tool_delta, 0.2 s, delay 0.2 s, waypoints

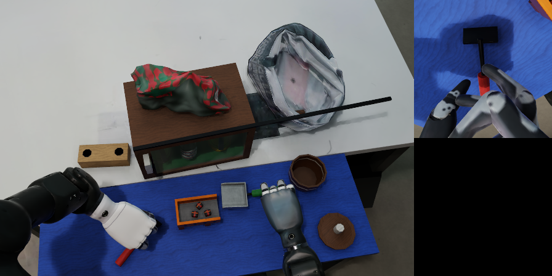R 147 911 330, -52 69 50, -35 -71 61, 15, tips -74 91 151, -80 131 160, -83 101 130, -110 121 131, -97 103 84. L -164 917 222, -17 98 -14, 76 3 -65, 32, tips 65 95 155, 69 148 160, 74 111 130, 101 133 132, 88 112 84. Camera 957, 0 89 46, 100 0 0

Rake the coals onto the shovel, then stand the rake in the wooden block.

R511488492503505492485t500500500i500500500m500500500 L491499510493491500499t500500500m500500500
